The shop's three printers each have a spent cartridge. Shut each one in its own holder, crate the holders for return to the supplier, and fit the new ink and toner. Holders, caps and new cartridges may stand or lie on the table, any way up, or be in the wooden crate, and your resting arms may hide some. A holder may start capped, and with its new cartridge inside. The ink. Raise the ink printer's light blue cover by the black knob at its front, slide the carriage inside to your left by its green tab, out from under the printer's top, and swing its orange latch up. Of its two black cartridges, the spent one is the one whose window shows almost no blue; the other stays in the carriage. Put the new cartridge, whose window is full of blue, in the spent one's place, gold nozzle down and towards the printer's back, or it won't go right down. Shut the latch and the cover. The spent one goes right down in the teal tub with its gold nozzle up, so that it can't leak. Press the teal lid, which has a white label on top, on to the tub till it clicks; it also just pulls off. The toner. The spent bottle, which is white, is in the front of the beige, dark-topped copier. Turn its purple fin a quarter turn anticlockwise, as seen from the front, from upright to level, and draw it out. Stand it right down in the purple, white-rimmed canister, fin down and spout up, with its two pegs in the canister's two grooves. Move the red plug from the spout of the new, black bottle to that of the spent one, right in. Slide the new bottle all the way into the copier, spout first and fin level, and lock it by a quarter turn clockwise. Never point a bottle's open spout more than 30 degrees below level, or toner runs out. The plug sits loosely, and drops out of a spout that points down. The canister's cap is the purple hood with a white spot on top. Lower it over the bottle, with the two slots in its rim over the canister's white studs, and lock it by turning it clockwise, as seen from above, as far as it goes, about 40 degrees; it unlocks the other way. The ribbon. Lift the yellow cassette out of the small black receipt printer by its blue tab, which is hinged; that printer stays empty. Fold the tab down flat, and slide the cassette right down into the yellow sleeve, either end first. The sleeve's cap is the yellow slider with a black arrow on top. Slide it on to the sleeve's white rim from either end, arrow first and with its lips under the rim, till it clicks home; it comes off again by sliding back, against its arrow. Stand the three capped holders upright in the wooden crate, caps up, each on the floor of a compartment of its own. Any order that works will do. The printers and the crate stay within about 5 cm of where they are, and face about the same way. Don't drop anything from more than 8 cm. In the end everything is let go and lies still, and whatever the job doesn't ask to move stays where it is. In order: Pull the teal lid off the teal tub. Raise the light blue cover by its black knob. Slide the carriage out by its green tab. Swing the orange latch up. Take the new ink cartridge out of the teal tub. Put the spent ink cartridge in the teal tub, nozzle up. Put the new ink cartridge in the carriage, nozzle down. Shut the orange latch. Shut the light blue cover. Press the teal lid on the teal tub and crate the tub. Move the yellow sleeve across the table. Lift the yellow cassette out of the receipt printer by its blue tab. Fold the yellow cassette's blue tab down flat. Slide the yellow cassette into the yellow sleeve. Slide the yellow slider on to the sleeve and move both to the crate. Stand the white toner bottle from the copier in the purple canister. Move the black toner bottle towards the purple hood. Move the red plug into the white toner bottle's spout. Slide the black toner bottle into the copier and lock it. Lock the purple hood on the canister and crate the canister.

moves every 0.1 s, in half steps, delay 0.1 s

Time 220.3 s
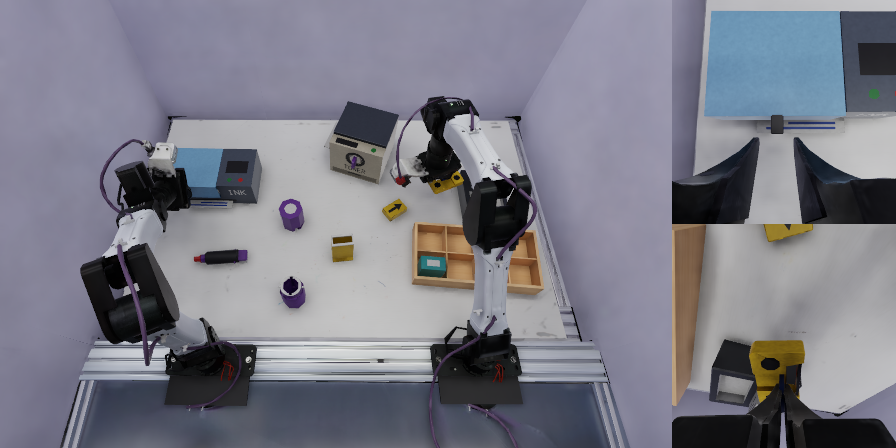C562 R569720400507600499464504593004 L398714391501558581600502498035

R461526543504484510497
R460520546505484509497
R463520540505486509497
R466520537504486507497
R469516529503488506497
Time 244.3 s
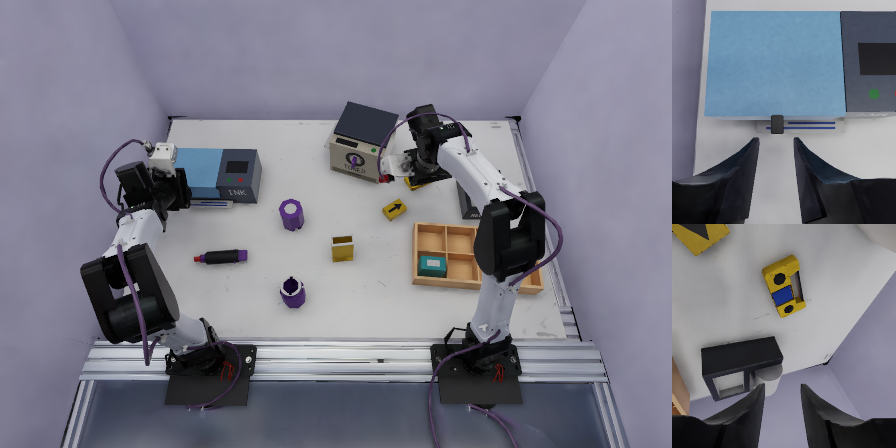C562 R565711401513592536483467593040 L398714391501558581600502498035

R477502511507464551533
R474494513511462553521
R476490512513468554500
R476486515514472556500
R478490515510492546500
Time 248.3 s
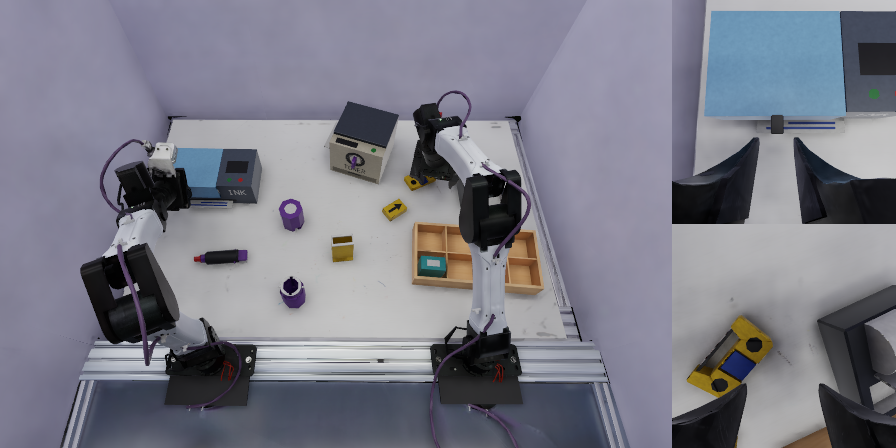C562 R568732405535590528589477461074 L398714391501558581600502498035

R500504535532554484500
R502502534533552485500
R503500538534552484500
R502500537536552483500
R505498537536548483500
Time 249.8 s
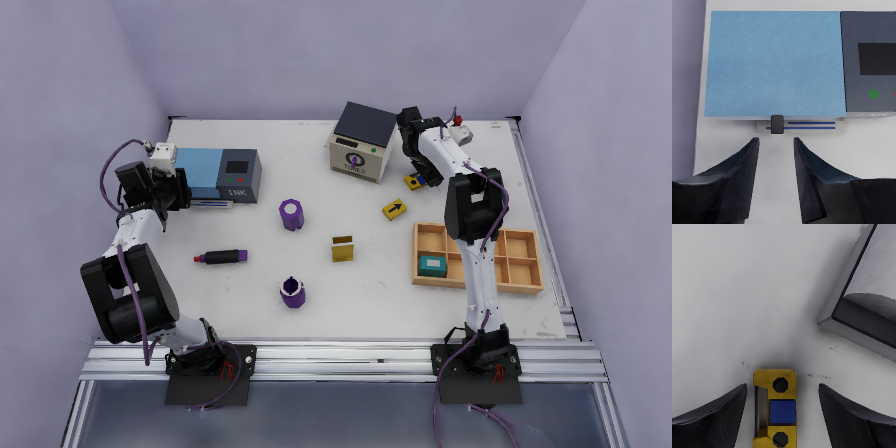C562 R567735414559575529543501410074 L398714391501558581600502498035

R504494510503500486500
R503496509503500486500
R503496506502500490500
R506494503502500493500
R507494502
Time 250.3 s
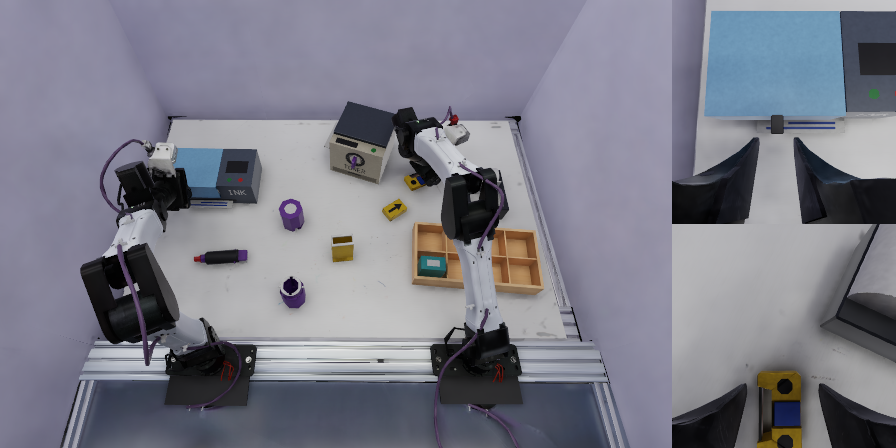C562 R567735416563572530543500410074 L398714391501558581600502498035

R506496500
hold
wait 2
R496498501
R490496504499496501500
R490496504
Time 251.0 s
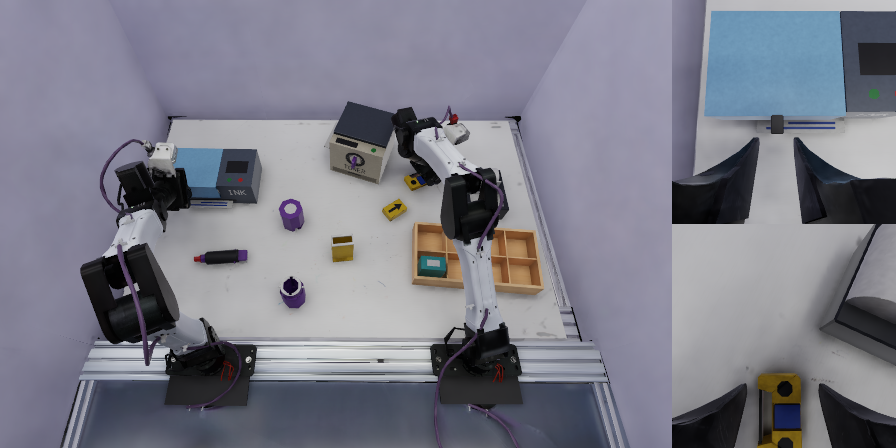C562 R567734416564570530543500410074 L398714391501558581600502498035

R493498504
R494506500
R494508497
R496508498
R496508498
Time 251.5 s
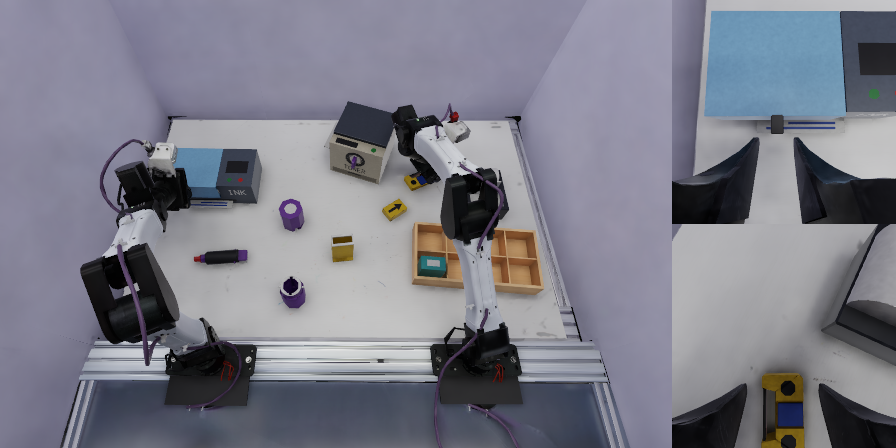C562 R567733417564570531543501410074 L398714391501558581600502498035

R496508498
R494506500
R494502500
R494500500
R496498501
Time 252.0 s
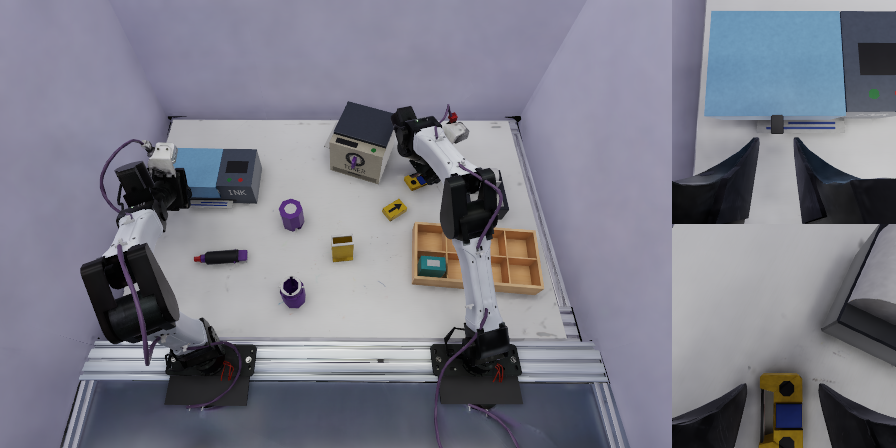C562 R567734416564570530544499410074 L398714391501558581600502498035

hold
hold
hold
hold
hold
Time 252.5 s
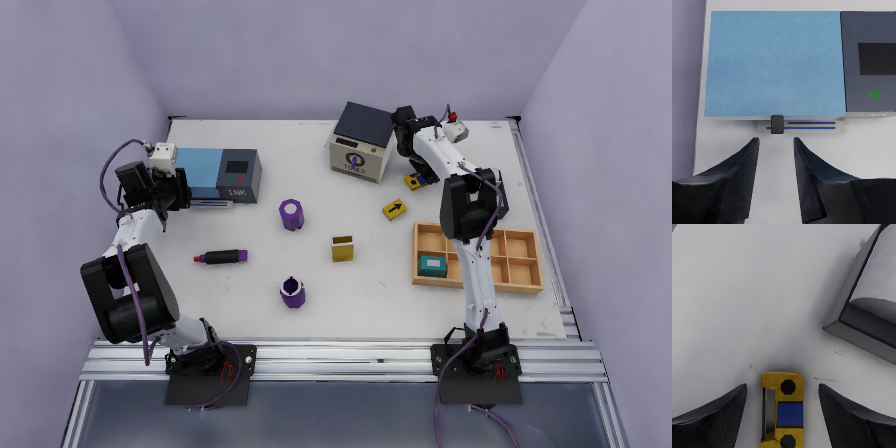C562 R567734417564571531544499410074 L398714391501558581600502498035

R503506500
R507510502
R510516502
R514520503501502499500
R516522502
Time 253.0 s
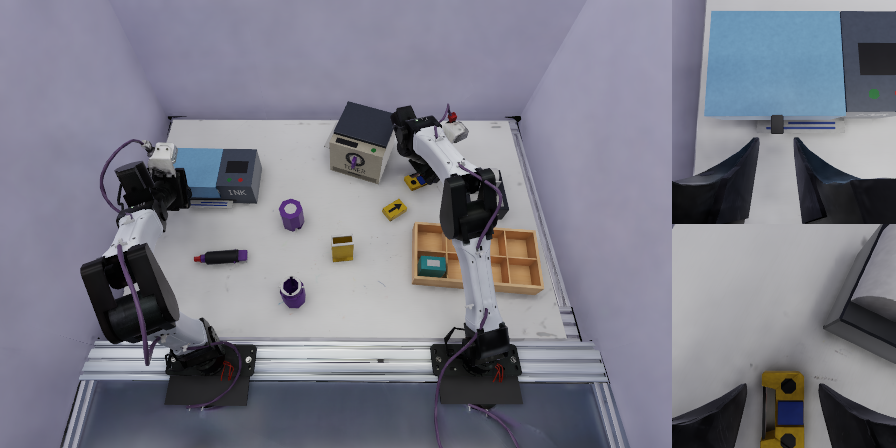C562 R566734417563571531545499410074 L398714391501558581600502498035

R516526502
R516528502500504500500
R518528505
R520532503
R520528503
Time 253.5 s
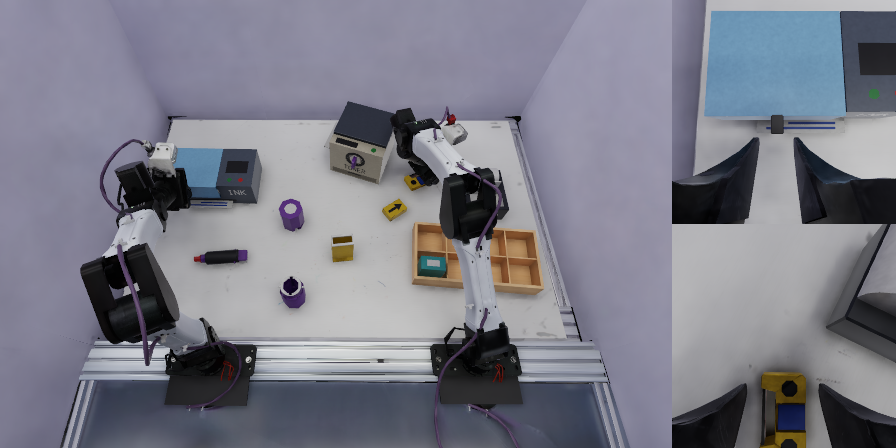C562 R567737417563571531545499411074 L398714391501558581600502498035

R517522503
R516518502
R514518500
R514518500
R514516500
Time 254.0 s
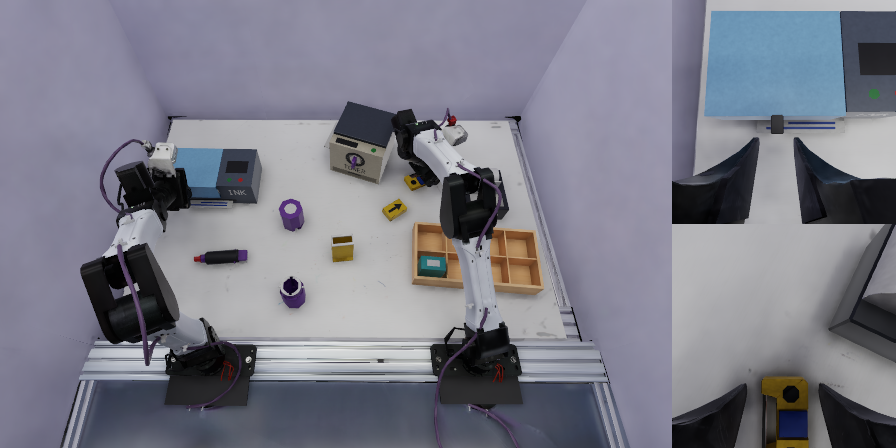C562 R567738417563571531544500410074 L398714391501558581600502498035

R513514499
R510510499
R504506499
hold
hold
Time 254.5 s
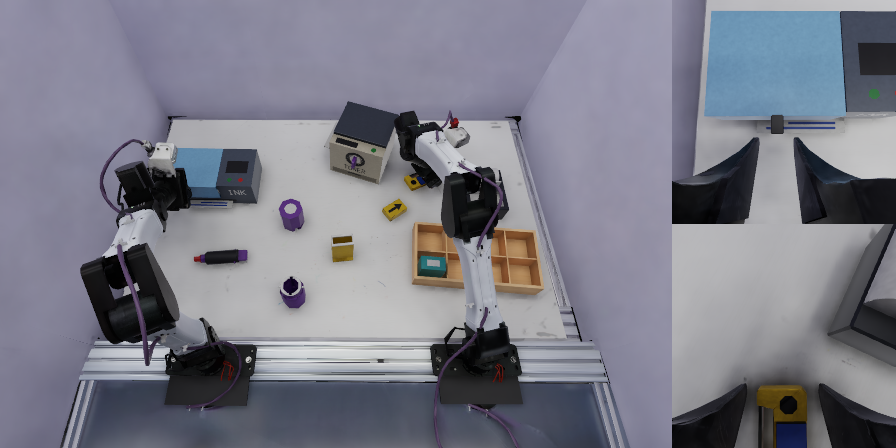C562 R569740418564571530543500410074 L398714391501558581600502498035

hold
R499500499500500500460
R499500499500500500460
R499500499500500500460
R497500497500500500460
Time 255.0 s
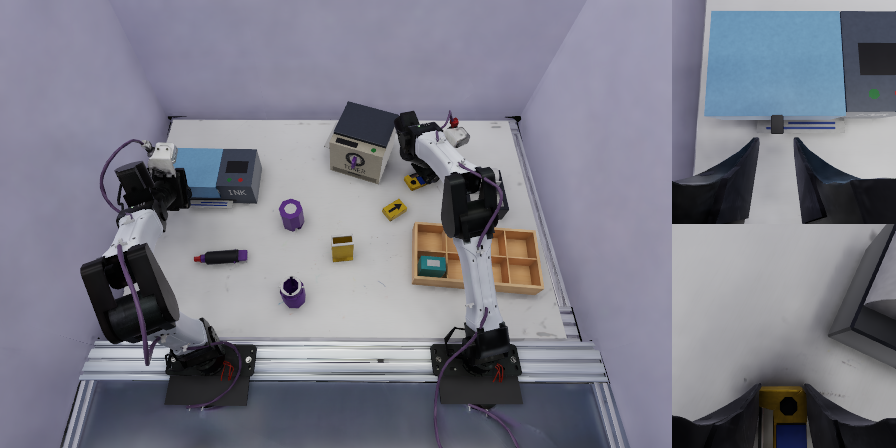C562 R569740418564571530543500410045 L398714391501558581600502498035

R497500497500500500460
R497500497500500500460
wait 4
R497482497 L521492496500504500500
R497464497 L544484491500510500500
R489448491498500504490 L568474482500514500500
R481432488497498506490 L587466473501518501500
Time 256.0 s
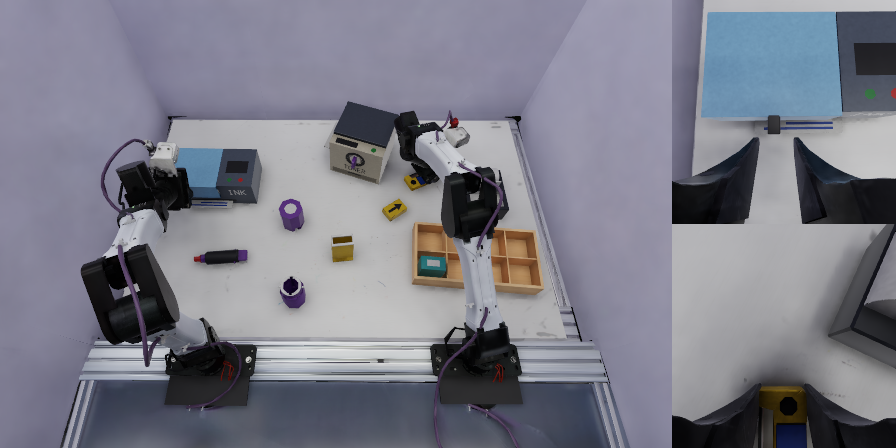C562 R569740417564571530543499410045 L400714391502558581600502496035

R476428492500496508490 L579472470499516501500
R465430481500494514490 L576482461494514500500
R453436467495492521490 L576490458492512500500
R443432460495490527490 L581494454489512500500
R435428451495488530490 L585490453492514500500
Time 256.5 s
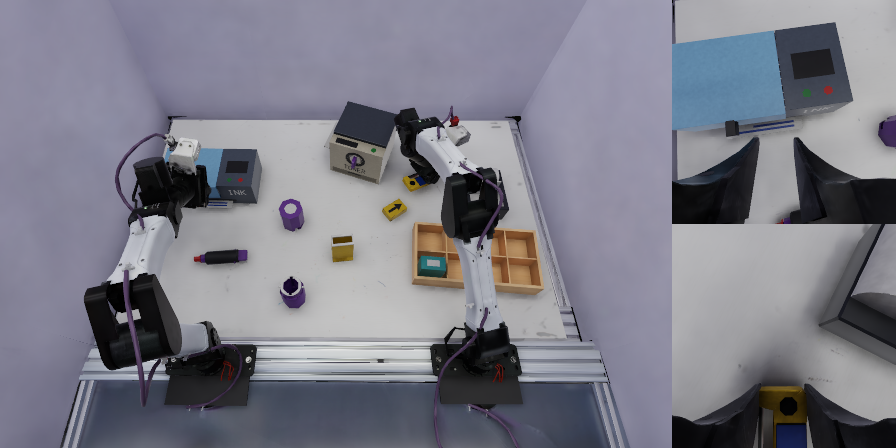C562 R566737414559576526545496411045 L416705388512555583599504483035

R432432443495488532490 L582488453492514500500
R432440440493488534490 L578490454490512501500
R433446437492488535490 L579492453490512501538
R431446436490488537490 L578490454490512501538
R433448434489488535490 L573484458490510501528
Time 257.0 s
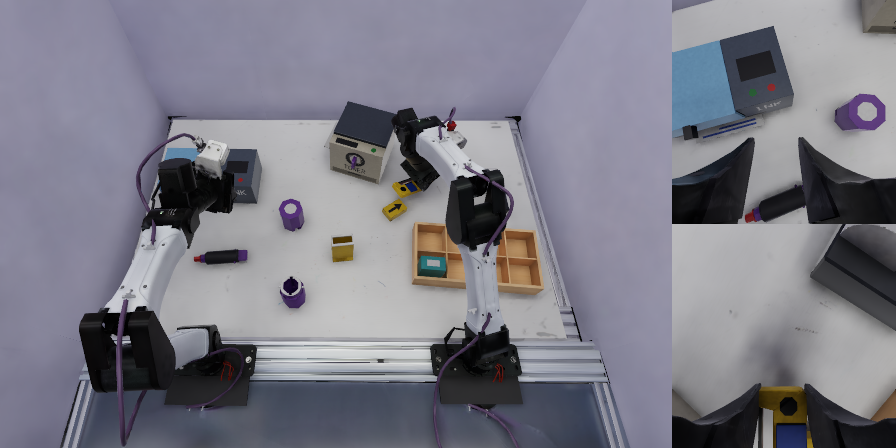C562 R556733403542588523551498414045 L435700380523556580595505469071

R430444431489488535490 L573478461493510501500
R430444429489488535490 L573470464494510503500
R433444426489488535490 L573460470499510501500
R433444423489488535490 L573456470501510501500
R436442420488488536490 L573458470501510501500
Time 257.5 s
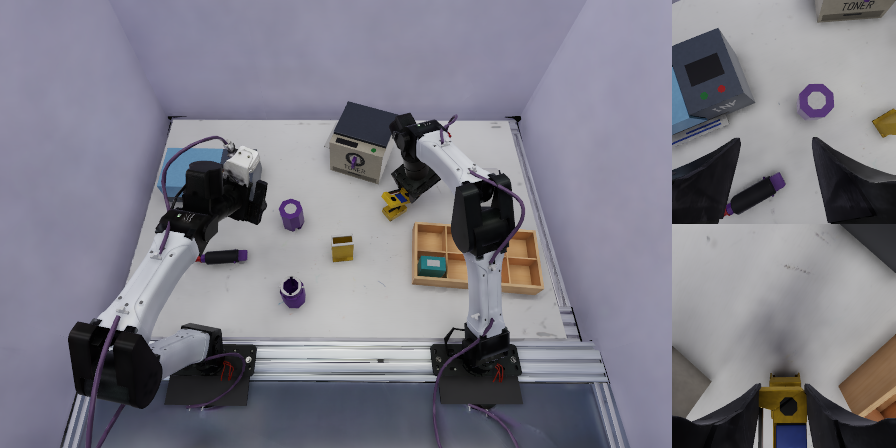C562 R546730393526595517555500417045 L449697374531559575591505459073

R436442420488488536490 L573464470499510501500
R437442416488488536490 L573468470499510501500
R437442413488488536490 L574472471499510501500
R440442413488488536490 L574482471499510501500
R442440412486488538490 L579488473497510503500
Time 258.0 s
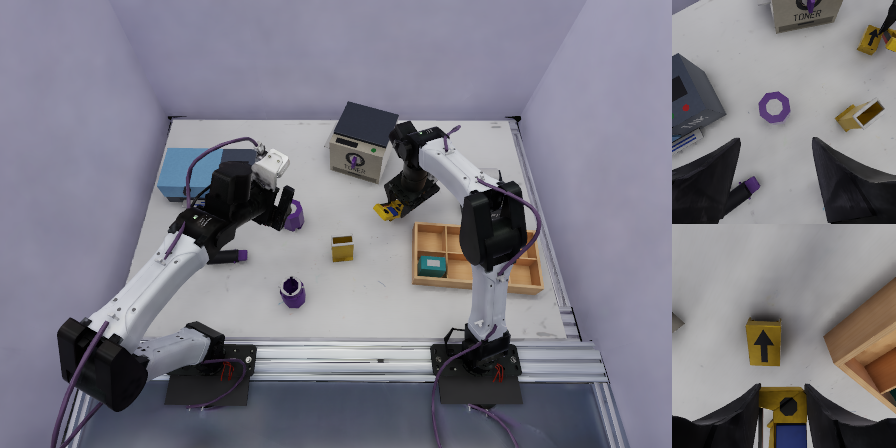C562 R537726379507599509559503419045 L466691368540558571585506448073

R443440411485488536490 L577488474498510504500
R446440411485488536490 L577486477500510503500
R458448432489490527490 L579482475501510501500
R470456457494494520490 L580482477501510501500
R481462477498496513490 L580482477501510501500
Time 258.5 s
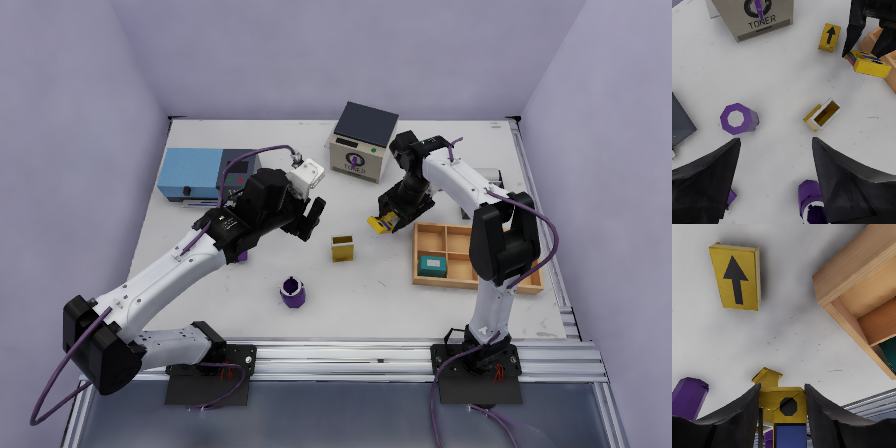C562 R530721366490600500562506422045 L482690361547560565578507437073

R486468483500496508490 L581482478501510501500
R491470484500496506490 L581482476501510501500
R492470486500496506490 L580482477501510501500
R493472487500498506490 L581482476501510501500
R495476491 L579484475501510501500
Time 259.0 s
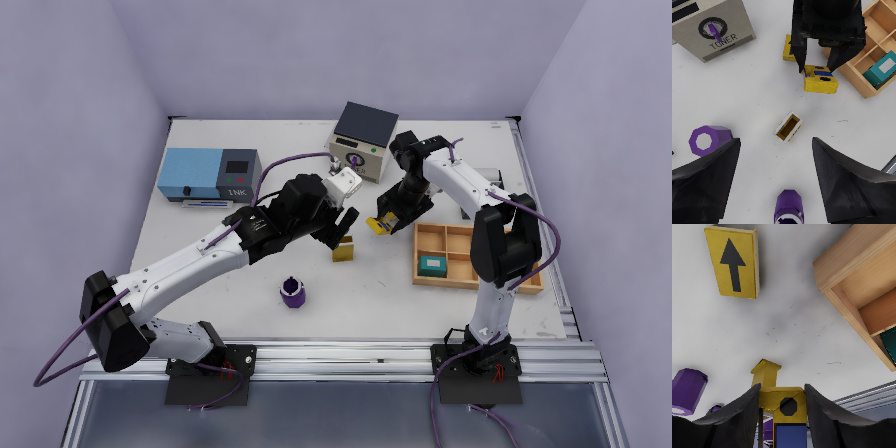C562 R528720364488599498563506422045 L499688355554560559570508429073

R494484497 L573486478499510501500
R496492501 L556488483499506501500
R498500504 L541500494499502501500
R498500507 L533508500501500501500
R500500508 L531514504501500501500
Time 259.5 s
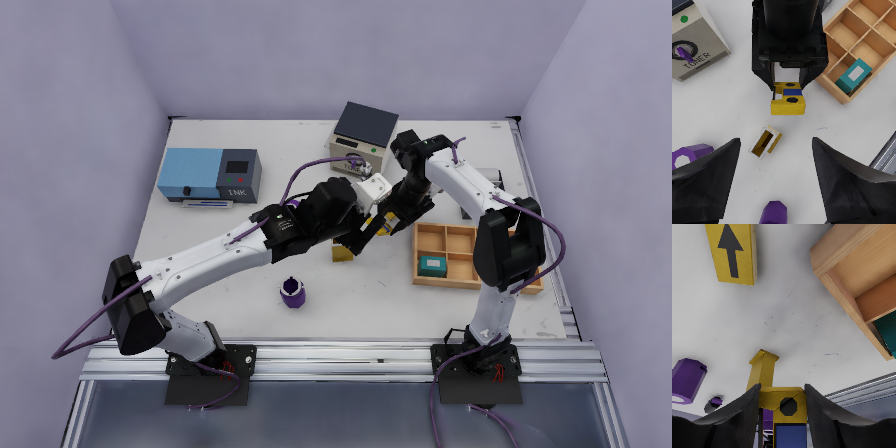C562 R528717363486599498563507423045 L511688352558561554564508423073

R500500508 L532512505
R500502506 L532504508
R501504504 L532494508504500493500
R501506504 L532490508506500492500
R501506501 L532490508504500493500
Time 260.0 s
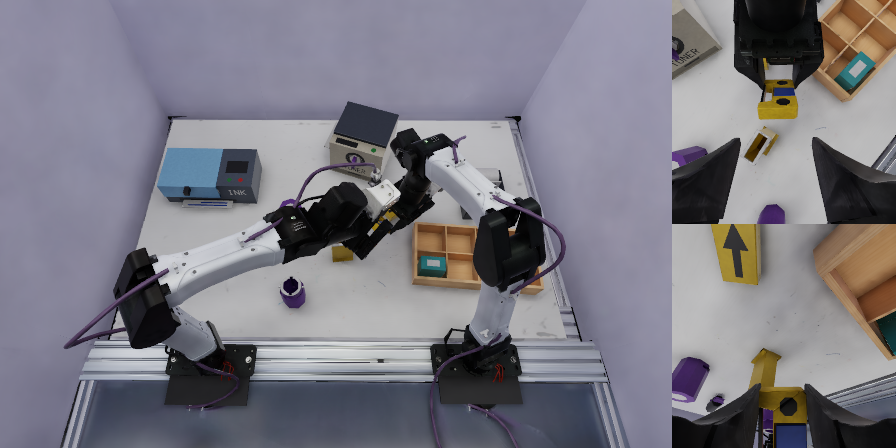C562 R528716363486599499563508423045 L514693351557563553563509422073

R501506501 L532492508504500493500
R501506501 L528492506504500493500
R503504500 L524486505504500493500
R501504499 L520482503504500493500
R499504499 L518484502504500493500
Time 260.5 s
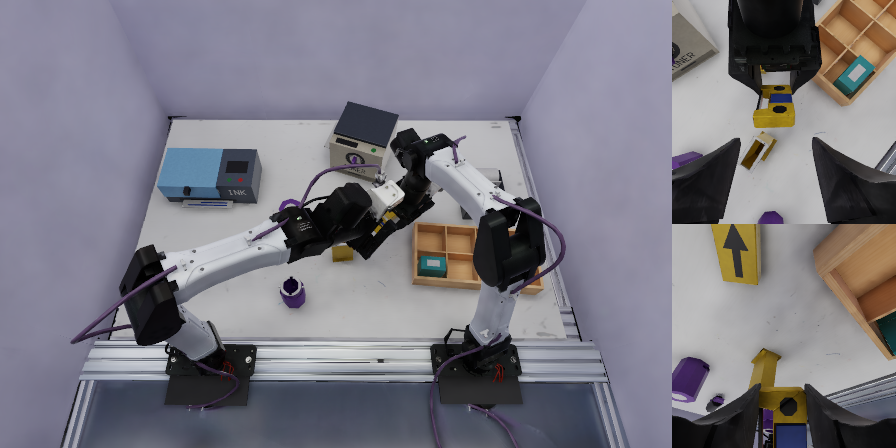C562 R528716363486599499563508423045 L516694352557563553562509422073

R499504499 L517484503506500495500
R500504500 L517484503506500495500
R500504500 L514486503
L510490505
L504492504
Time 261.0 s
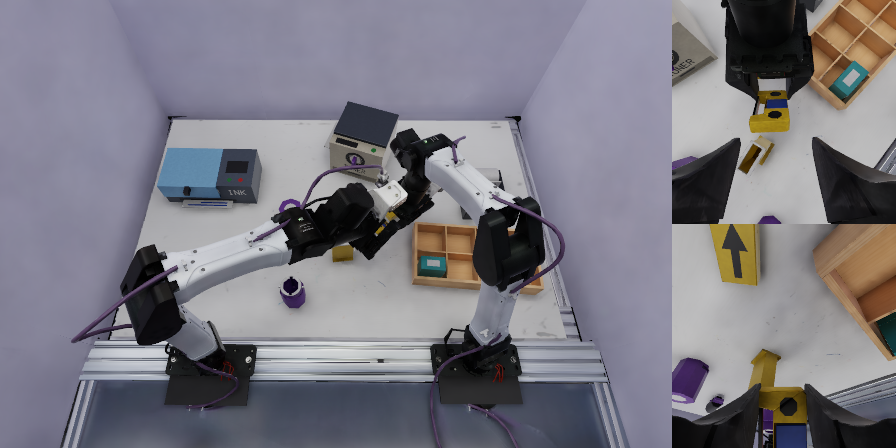C562 R528717363486599498563508423045 L518693352559561553562508422073

L500496503
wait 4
L500506503
L501512507499500501500
L502516511
L502518514497498500500
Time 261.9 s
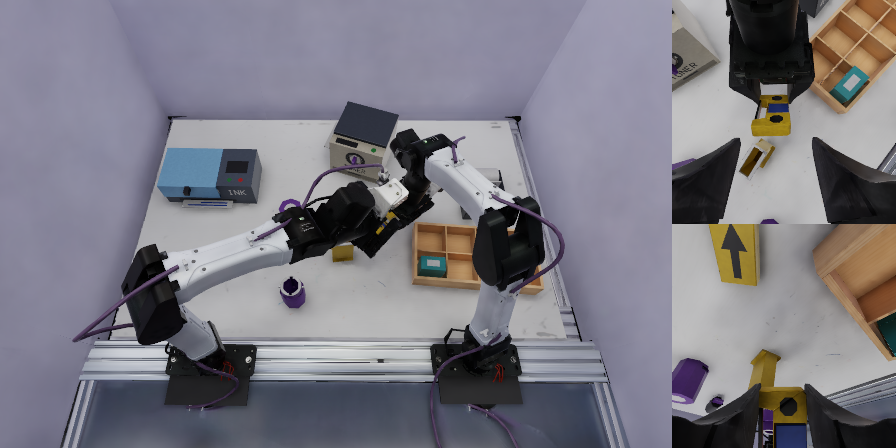C562 R528717363486599498563508423045 L519692353559560554562509422073

L501514516
L499512517
L499514517
L499516520
L498520518497498500500
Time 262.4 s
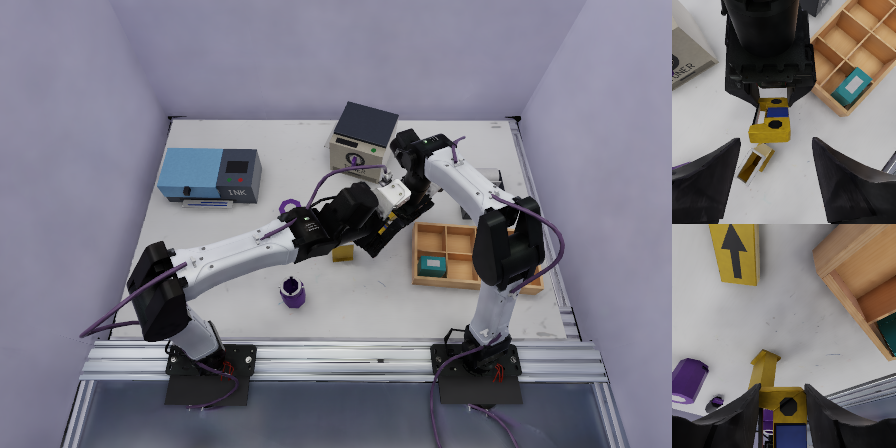C562 R528717363486599498563508423045 L520694354559560554563509423073

L498518513
L498520513
L498520513
L501522516496500501500
L501524516
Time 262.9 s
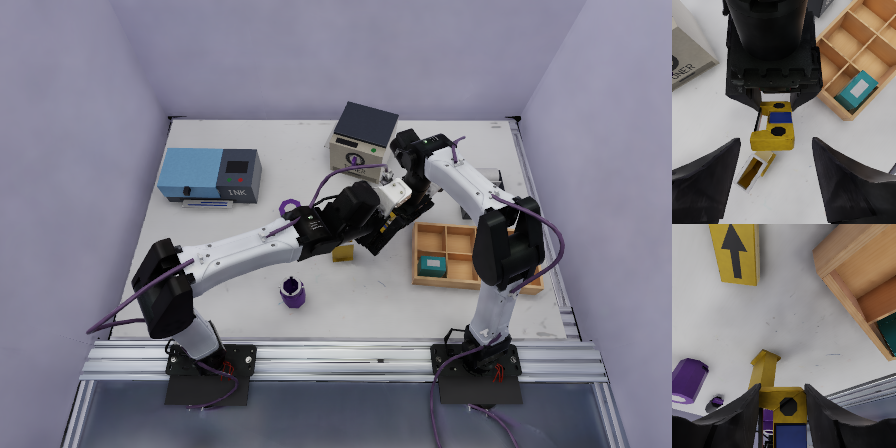C562 R528717363486599498563508423045 L521696356558560555563509423073

L500522511
L498512510
L497502508
L497498508
L496498507
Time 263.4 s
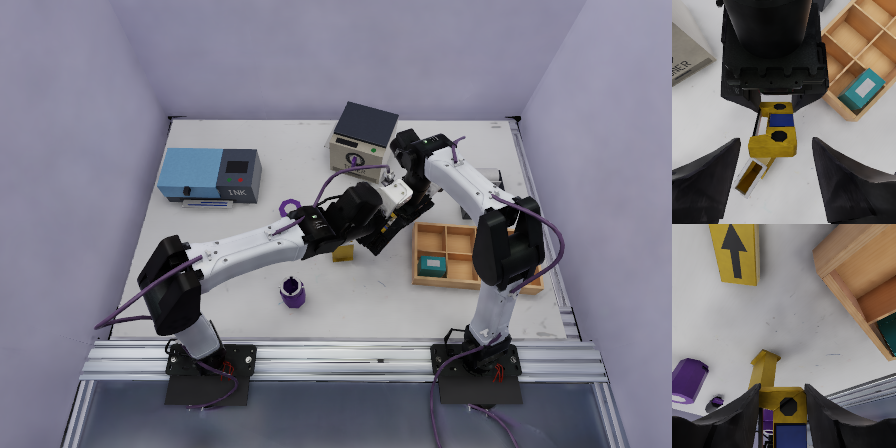C562 R528717363486599498563508423046 L521699357557562554564509423073

L497500506
L496500504
hold
hold
hold
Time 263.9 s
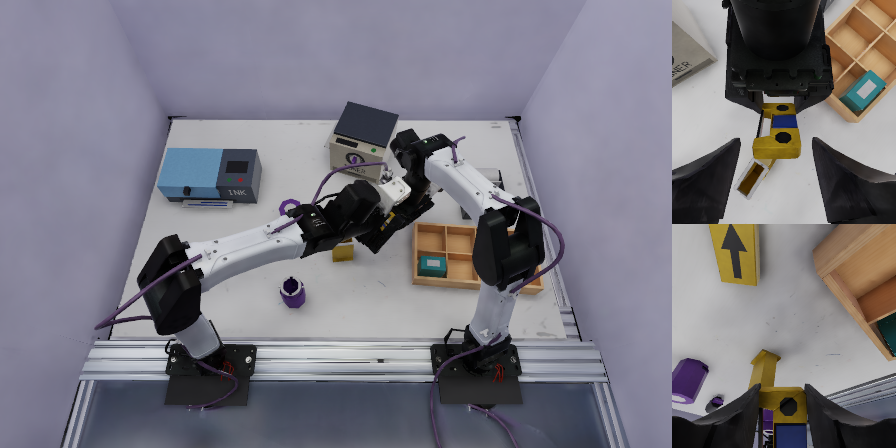C562 R528717363486599498563508423046 L521699358557562554564508423073

hold
hold
L497502500501500501460
L497502500501500501460
L497502500501500501460
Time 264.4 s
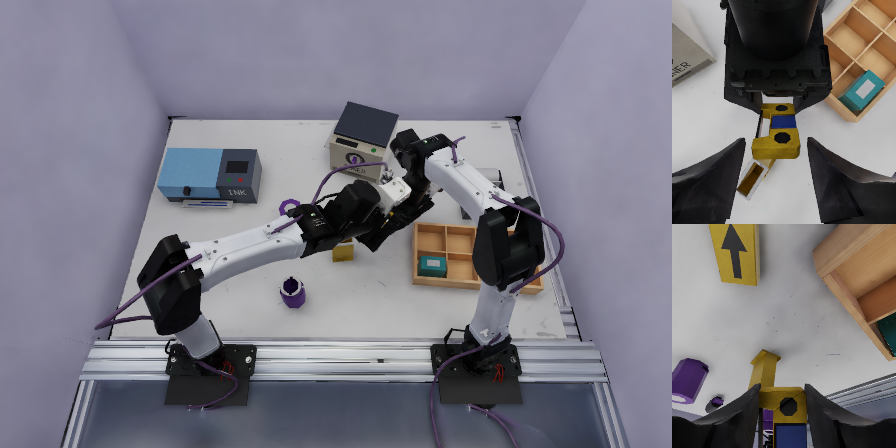C562 R528717363486599498563508423046 L521699357558562553563507423054

L497502500501500501460
L497502500501500501460
L497502500501500501460
hold
hold
R500500500501498499528
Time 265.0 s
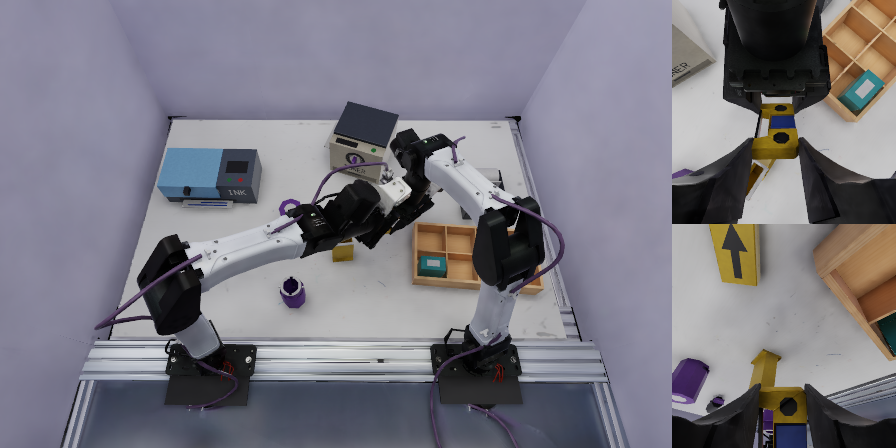C562 R528717363486599498563508423046 L521699357558562553563507423045

R500500500500500500528
R500500500500500500527
hold
hold
hold
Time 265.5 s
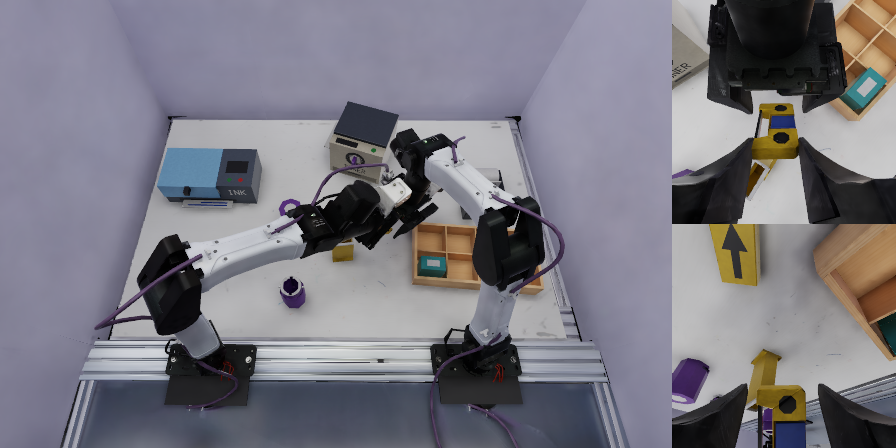C562 R527717363486599499563508423073 L521700357558562553562509422045

hold
R510486505
R518470510
R528458515501502499500 L496496498494492500490
R536454515 L493494496490488501490
R560470517496512498500 L486492494481478504490
R577484524494520497500 L479486495476470506490
R565498516493518498500 L486482497480474505490
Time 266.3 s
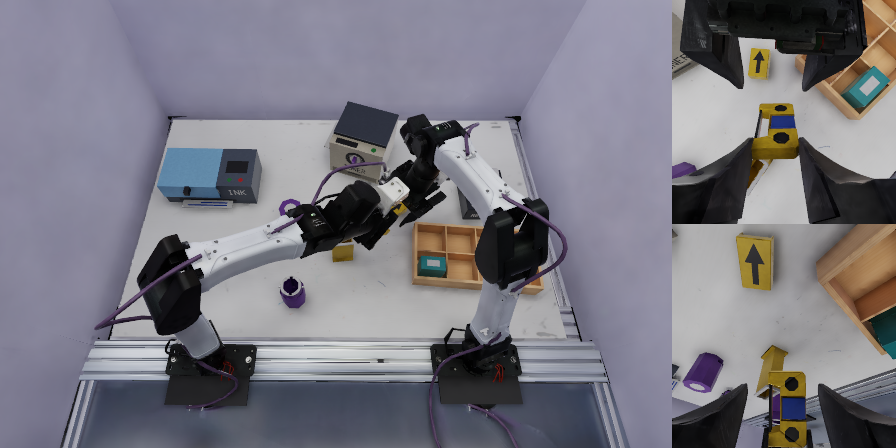C562 R532709368485599502560511421073 L520700357555564554566506425045

R567508516494522500500 L482490498479472506490
R565516516497522500500 L473508495476468512490
R563520517497522500500 L472512494474470513490
R549520509496518498500 L468506495473462515490
R525514504497510500500 L461502493468458516490
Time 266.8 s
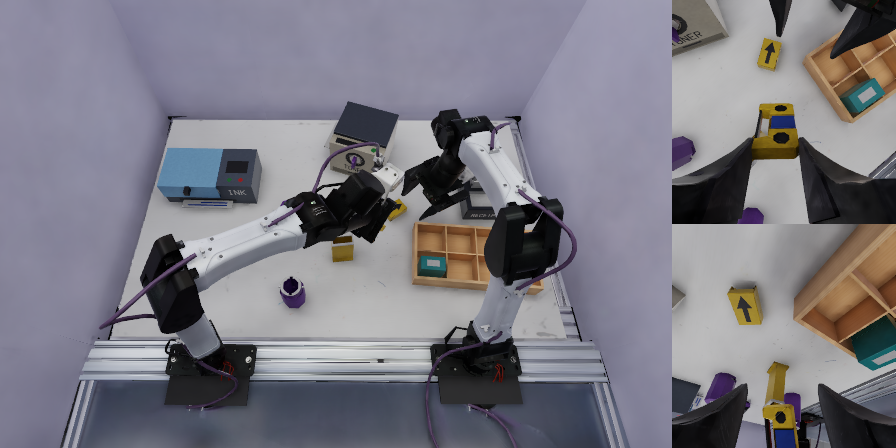C562 R546710372486599502547509412073 L517695357546570555577500437045

R506512497 L455500493467452517490
R499512496 L451502491463450519490
R499512496 L445508486461450520490
R499512496 L442508486460448521490
R499510496 L440510483461448523490
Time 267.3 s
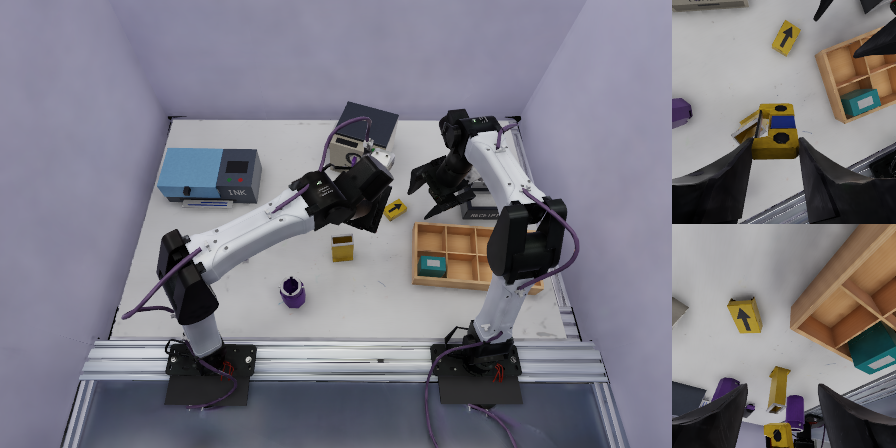C562 R548710373486599502545508411073 L513691357530579553591493458045

R499506499 L440508480461448523490
L437514477462450524490
L436518475462450524490
L444530476468462522490
L455536479475472520490
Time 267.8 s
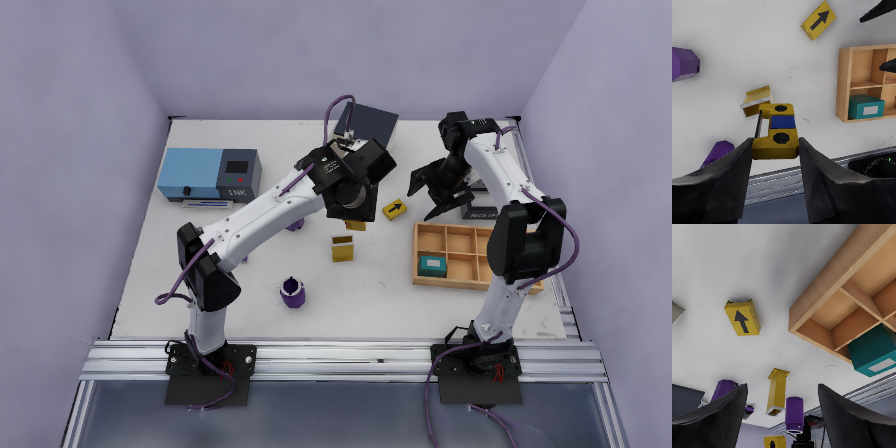C562 R548712373486599502545508411073 L507689357512589543599493485045

L465538481481482518490
L475538482484488515490
L478542485485490514490
L476546487485492517490
L479542487487492515490
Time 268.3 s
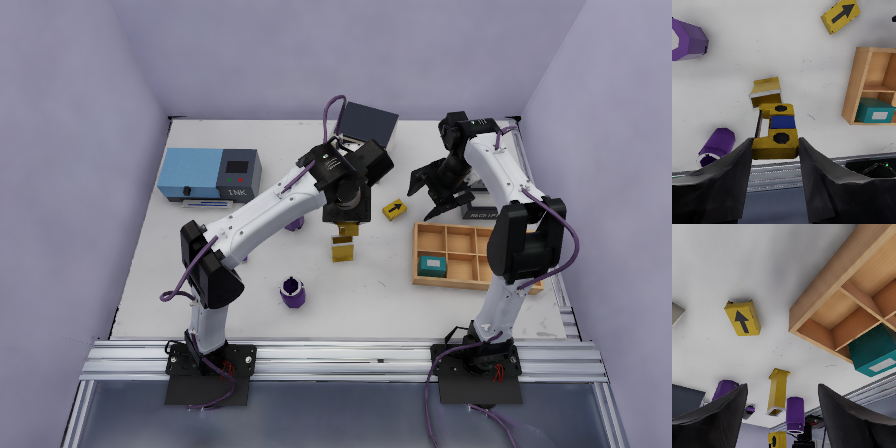C562 R548712373486599502545508411073 L503692355506592539600496495045

L483530491488494511490
L486528491491496511490
L486524491491496511490
L489522491491498511490
L489520491493498510490
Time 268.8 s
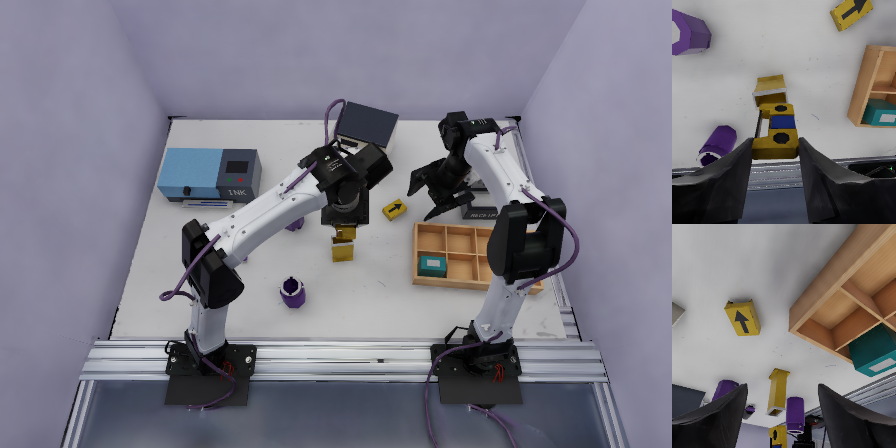C562 R548712373486599502545508411073 L502694355504593538600497497045

L489520491493498510490
L489520491493498510490
L487518493493498510490
L489514494494498508490
L492506494
L494498497
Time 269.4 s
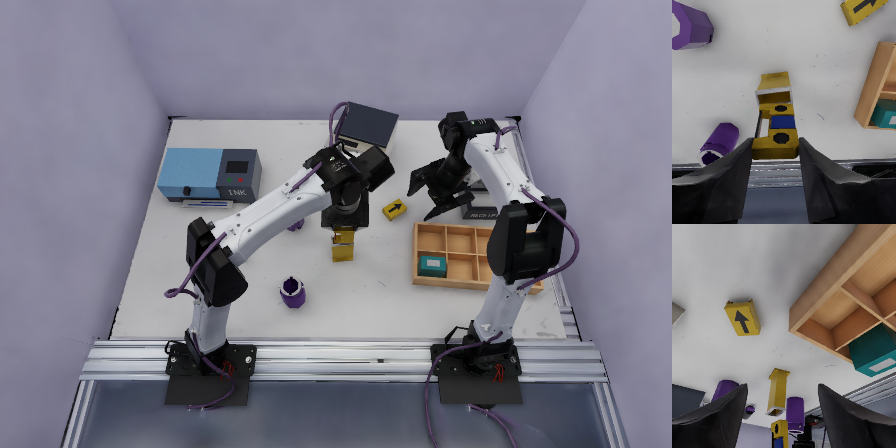C562 R548712373486599502545508411073 L501697354500594535600501498045

L497496500
L499494501
L501494501
L501494501
L501494501
L501494501
L501494501
L501496501
L501496501
L501496501
L500496503
L500496503
L501496501
L501496501
L500498506500496497490
L500498511500492497490
L498500516500486497490
L499502520500482497490
